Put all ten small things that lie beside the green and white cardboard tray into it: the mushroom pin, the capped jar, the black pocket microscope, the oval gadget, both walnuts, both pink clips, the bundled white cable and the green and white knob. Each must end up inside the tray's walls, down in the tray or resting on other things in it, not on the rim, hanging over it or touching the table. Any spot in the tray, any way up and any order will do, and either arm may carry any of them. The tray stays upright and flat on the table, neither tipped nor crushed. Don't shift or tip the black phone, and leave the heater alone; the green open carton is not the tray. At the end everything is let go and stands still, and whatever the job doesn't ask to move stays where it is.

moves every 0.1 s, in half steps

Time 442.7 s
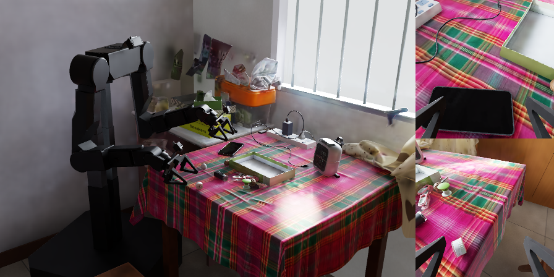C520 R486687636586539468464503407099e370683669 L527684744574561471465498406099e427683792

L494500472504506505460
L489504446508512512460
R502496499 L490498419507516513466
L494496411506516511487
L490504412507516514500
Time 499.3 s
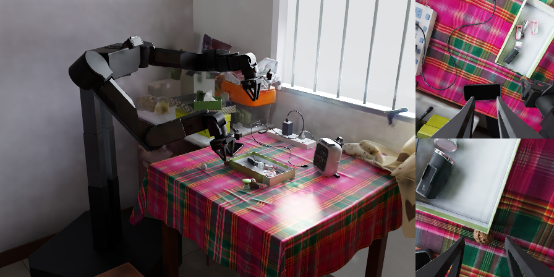C520 R522694702530595490444509417051e446659674 L553637736521597488455499411027e503598807

R502522516e512488498 L489500529503502503500e492464526
R497526514e512488492 L491500529e493458522
R502516499494496500500 L498492530508500497500
R502516487 L494498524
R499520492 L492504518
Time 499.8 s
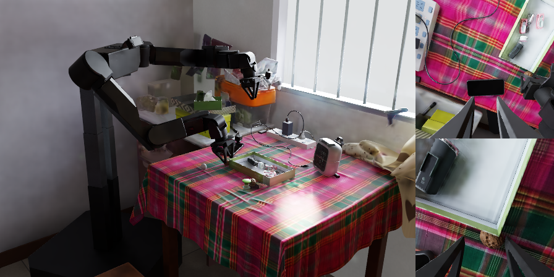C520 R523698705530595491445510417051e447658675 L552637741519598489455499411027e501592811

R499520496e506494492 L492502520e492462513
R496522499e506494492 L491504522503502503500e492454513
R501510491 L501494525508500497500
R501504491 L500498511
R501502496 L495506504
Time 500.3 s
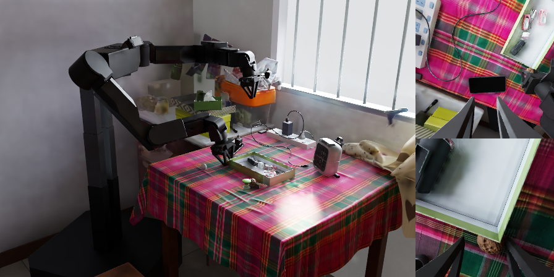C520 R522701706529595493445511417051e447657674 L551636743518598490455499411027e500587813

R501502496 L495504504
R501502496 L497504503
R501502496 L497504503
R501502496 L497502503
hold
hold
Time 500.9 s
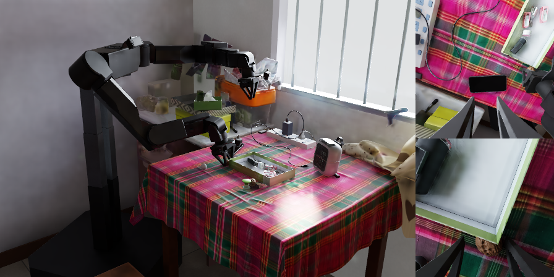C520 R522701705529595492445510417051e447657674 L550637743518598491454500411027e500587813

hold
hold
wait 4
R500500500500500500460
R500500500500500500460
R500498500500500500462
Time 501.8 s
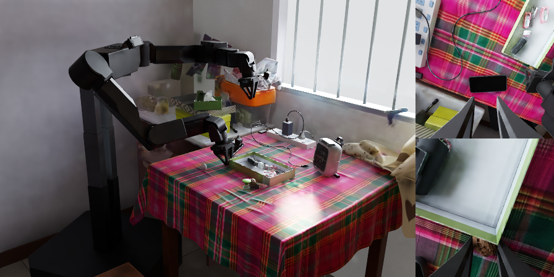C520 R522701705529595492445510417028e448657674 L550637744518598491454500411027e500587813

R500500500500500500472
R500498500499500498472
R498500501500502500472
R496470506
R493440511
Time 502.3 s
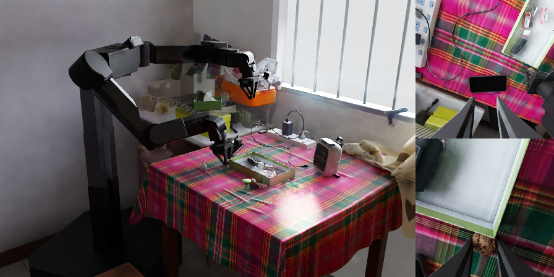C520 R521699705526596492443508418028e449656673 L550637744518598491454500411027e500587813

R511424507500492494490
R520428503501486491490
R534456494502476493490e524460460
R548480491504464494490e521462458
R558484479502464495490
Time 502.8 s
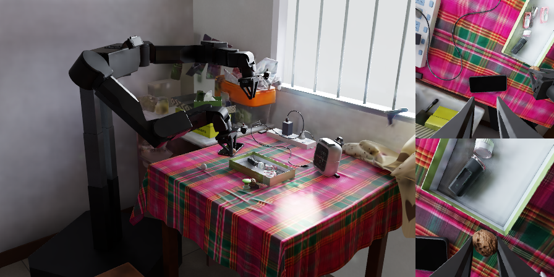C520 R528688706532595501464513408028e454647665 L550637744518598491454500411027e500587813

R556496478506468498490
R553506477504468499490
R553512475504470501490
R547522472503472501490
R536530476503478501490e519466493
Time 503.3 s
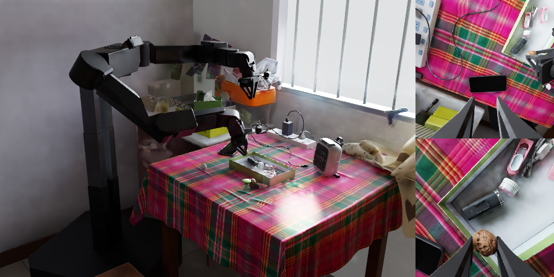C520 R541690704531594516496518402028e458641661 L550637744518598491454500411027e500587813

R522530484503486503490e514474497
R508530482497492503490
R503528490498496501490
R498526501500496500490
R496524506501496502490
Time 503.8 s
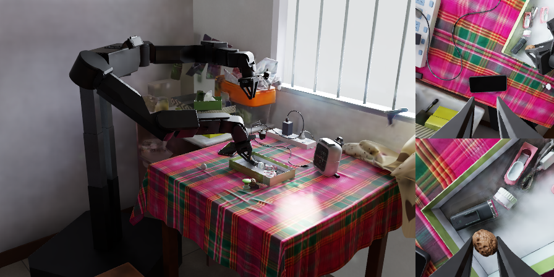C520 R544695701531593518503518402028e460638661 L550637744518598491454500411027e500587813

R494524508501496504490
R495524510
R494524508503496501490
R495520517503494501490
R495514517
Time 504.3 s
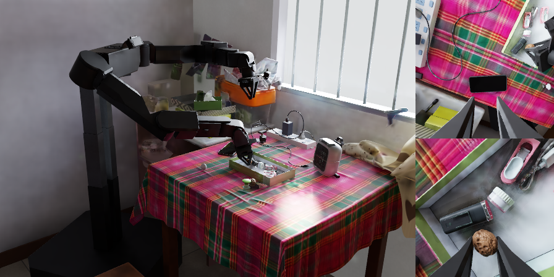C520 R544699699530594519506518402028e460638661 L550637744518598491454500411027e500587813

R495510517
R495506523
R496504525
R496504525
R496502518
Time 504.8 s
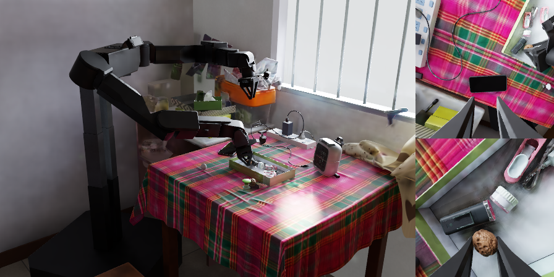C520 R544699700529594519506518402028e460638662 L550637744518598491454500411027e500587813

R496502508
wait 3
R498504501
R498502501
hold
R498502501500500500527
R500500500500500500527
R500498500500500500525
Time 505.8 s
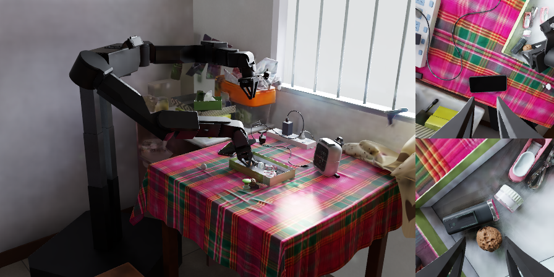C520 R544699701529594520506519402051e460638662 L550637744518598491454500411027e500587813

R500498500500500500507
hold
hold
hold
R501470496499498496500
R501438491498496494500
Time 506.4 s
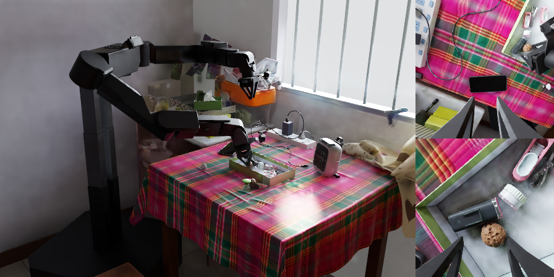C520 R543696703528594521507519402054e459638660 L550637744518598491454500411027e500587813

R503436461497490486500
R503454427494488483500
R502468404493490486500
R502480434495496491500
R503482444494494489500
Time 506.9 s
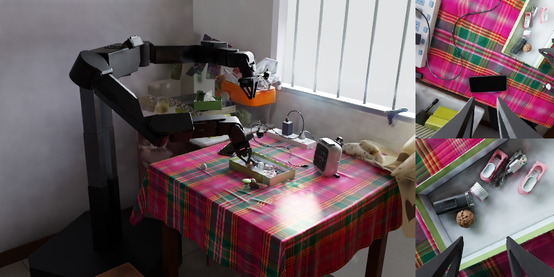C520 R542690689535591521517516403054e454638647 L550637744518598491454500411027e500587813

R502484440495488487500
R500488417495490485500
R499498415493498492500
R498496422493496492500
R499492432495490487500
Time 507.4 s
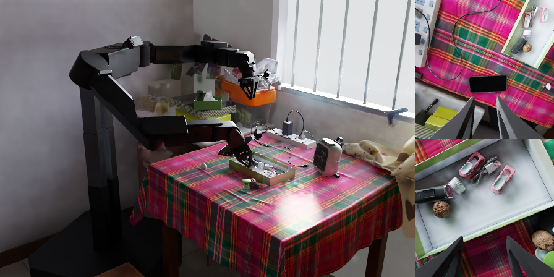C520 R541688676542588523529511405054e449637637 L550637744518598491454500411027e500587813

R498492424495490487500
R497498401492496490500
R498498405492496490500
R499498415492494490500
R501498415492494490500
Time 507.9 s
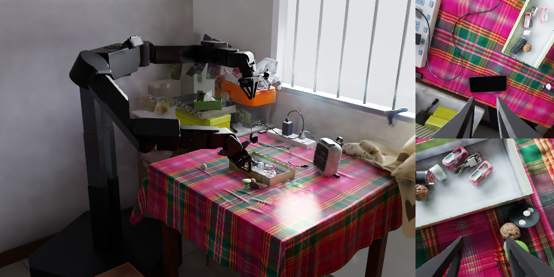C520 R540689661548584526539505408054e443635628 L550637744518598491454500411027e500587813

R503506418492496490500
R503514425493498492500
R502512446495500498500
R504514463494504500500
R508512476495504498500
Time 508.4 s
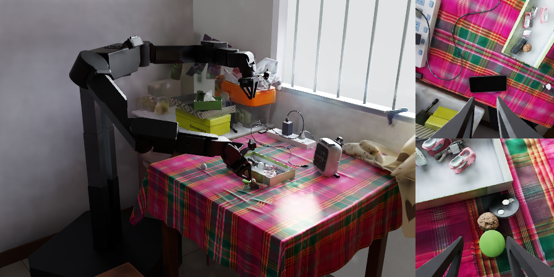C520 R539693652551582525542501409054e441633625 L550637744518598491454500411027e500587813

R507514483
R505516485
R503516490
R505516496
R504514501
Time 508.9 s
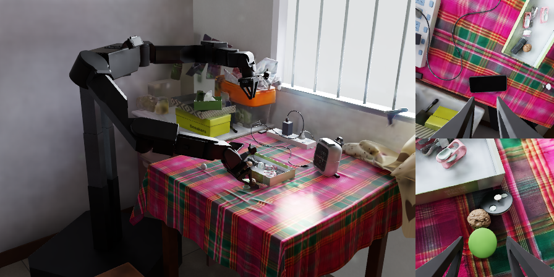C520 R540697649552582523541500409054e442633626 L550637744518598491454500411027e500587813

R504516501
R504512499
R502510499
R502504499
hold
hold
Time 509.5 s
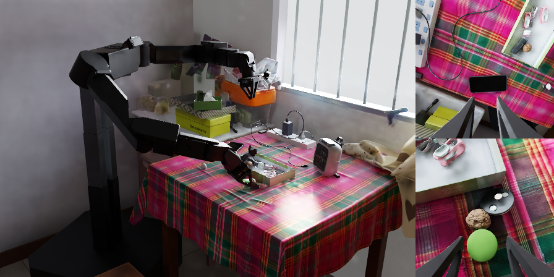C520 R540698649552582523541500409054e443633626 L550637744518598491454500411027e500587813

hold
hold
hold
hold
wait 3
R502498499500500500460
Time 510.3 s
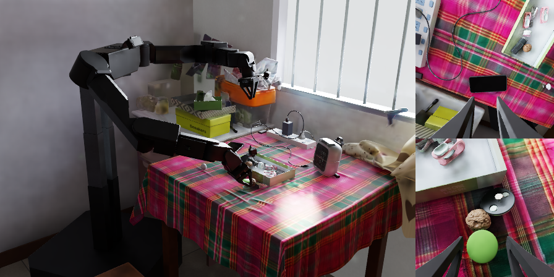C520 R540699649552582523541500409048e443634627 L550637744518598491454500411027e500587813

R502498499500500500460
R500498500500500500460
R500500500500500500466
R501498502500500500466
R501498502500500500466
R501472504
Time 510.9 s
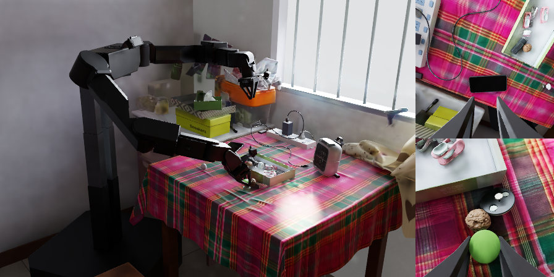C520 R540699649551583522541500409034e443634627 L550637744518598491454500411027e500587813

R504444505500502500490
R520426533503508497490
R537414550502514493490
R544434569502512493490
R547458589504506494490
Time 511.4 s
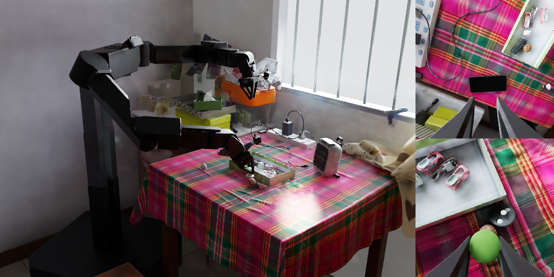C520 R545688658553583517531499405034e445633629 L550637744518598491454500411027e500587813

R532478571
R527488546501504497490
R527492522497510499490
R529496528498510501490
R533494550501508497490
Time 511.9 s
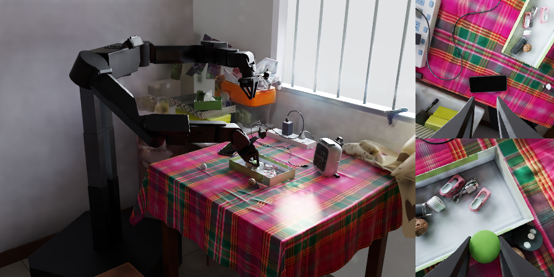C520 R551687671554583515526500404034e452634639 L550637744518598491454500411027e500587813

R531500551501506497490e526506550
R523512534500506500490
R514514514503508501490
R503520497501506502490
R500524487
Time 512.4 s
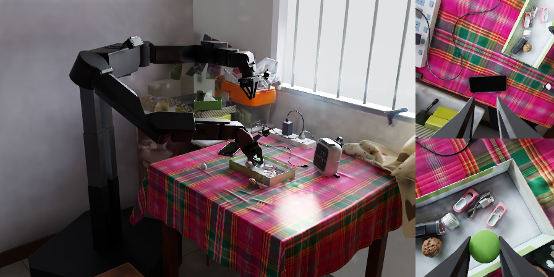C520 R555689678556582513524499403034e456635647 L550637744518598491454500411027e500587813

R499526490
R497524497
R496524501
R496526499
R493530498
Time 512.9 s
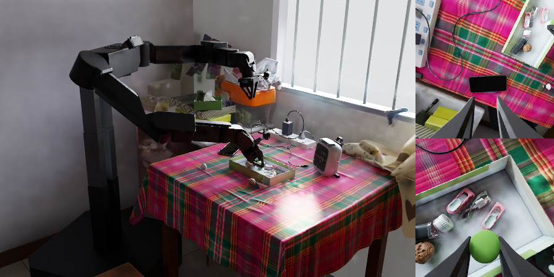C520 R556692678556582513523499403034e457635649 L550637744518598491454500411027e500587813

R493528498
R492522501
R494516500
R492514501
R491514499
R494514500
R494514500
R494514500
R494514500
R494512500
R494512500
R494512500
R494512500
R494510500
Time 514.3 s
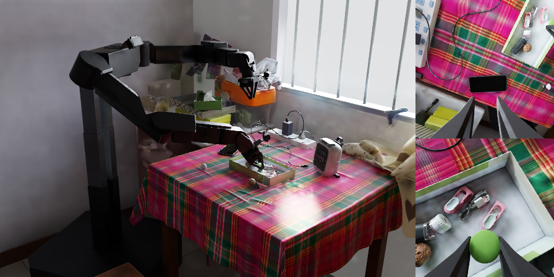C520 R556693677556582513522499403034e457635649 L550637744518598491454500411027e500587813

R494510500
R494510500
R494510500
R494510500
R494510500
R494510500
R494510500501500502517
R494510500501500502517
R494510500501500502516
R506488498499500498505
R509482495
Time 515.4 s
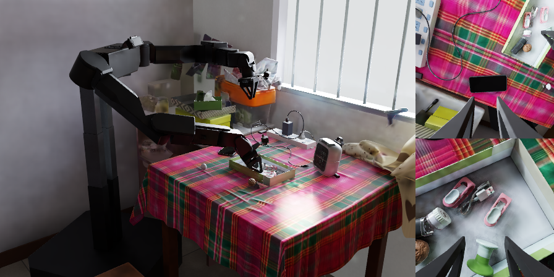C520 R554697678555583513522500403050e456637650 L550637744518598491454500411027e500587813

R509484495
R509484495
R502466487500504500500
R498444477499508503500
R493446456501514502500
R488458430501522502500
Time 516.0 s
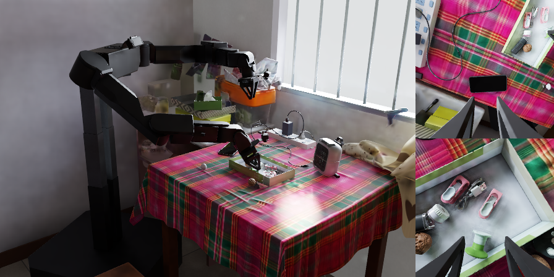C520 R552692674550586507515500401050e455636646 L550637744518598491454500411027e500587813

R487474434501520502500
R485484446501516504500
R483490453503516503500
R481496447503518503500
R477508440502518506500
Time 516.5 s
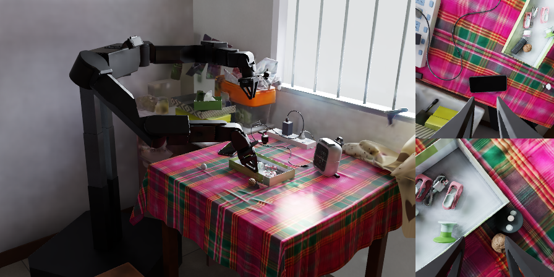C520 R548689660547588499499499400050e451636640 L550637744518598491454500411027e500587813

R479526452501518508500
R482532468502514506500
R489528483502510506500
R492532490503506503500
R498530494
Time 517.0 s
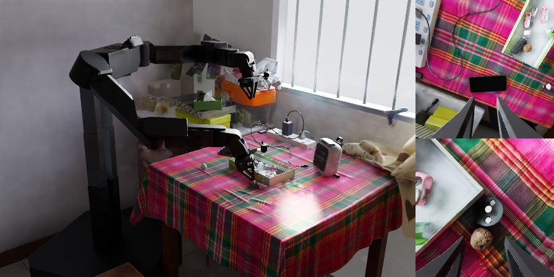C520 R545694652544590494491498400050e450637639 L550637744518598491454500411027e500587813

R496530501
R494528508
R498522511
R500520513
R500522511
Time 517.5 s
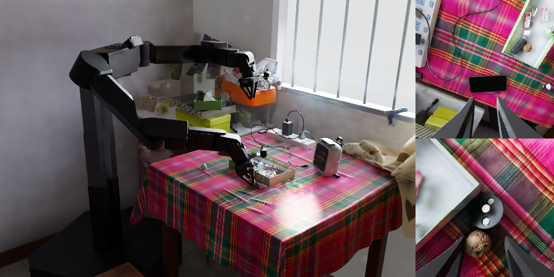C520 R545699652544590494490498400050e450638640 L550637744518598491454500411027e500587813

R497522510
R497518510
R497512510
R500506511
R500504511
